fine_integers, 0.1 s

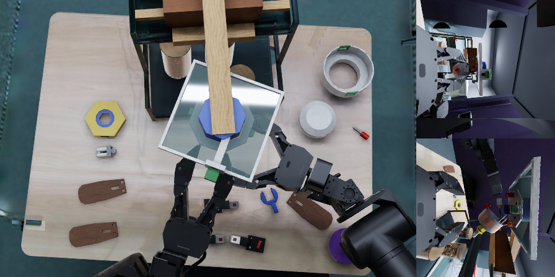R 367 36 214, 35 93 -11, 93 -36 1, 86. L 317 57 326, 94 -22 27, -23 -97 0, 43. Camera 167 53 1206, 20 1 -98, 6 -100 0
36694,3583,21379,-15631,-10834,-14108,8601,31734,5737,32581,17824,-2020,23473,4282

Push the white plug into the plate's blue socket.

36700,3580,21380,-15624,-10848,-14137,8678,32724,5323,32512,17856,-1652,23933,3639
